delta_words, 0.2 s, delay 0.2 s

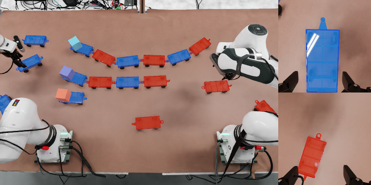R 448 867 437, 0 100 -1, -40 0 91, 89. L -794 977 581, 2 100 0, 51 -1 -86, 89. Camera 1041, -1 94 34, 100 1 0

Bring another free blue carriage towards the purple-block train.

R open 1 L left 1 down 12 near 5 tipleft 1 open 1
